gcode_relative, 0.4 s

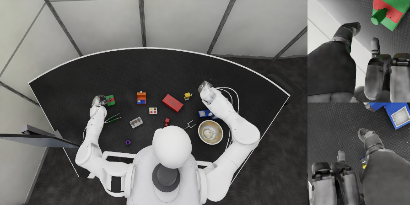R 611 -320 197, 24 -61 -76, -93 -38 2, 48, tips -57 -68 198, -53 -125 198, -28 -79 95, -8 -80 88, 11 -86 81. L 573 473 81, 55 -44 -71, 38 89 -26, 31, tips -50 79 191, -49 120 192, -26 85 90, -5 87 85, 13 92 75. Camera 33 53 1293, 40 2 -92, 6 -100 0

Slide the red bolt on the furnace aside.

T1 G91 G1 X-89.5 Y-62.7 Z7.5 A4.5 B2.1 C-1.3 S49.5
T2 G91 G1 X0.0 Y0.0 Z0.0 A0.0 B0.0 C0.0 S34.0
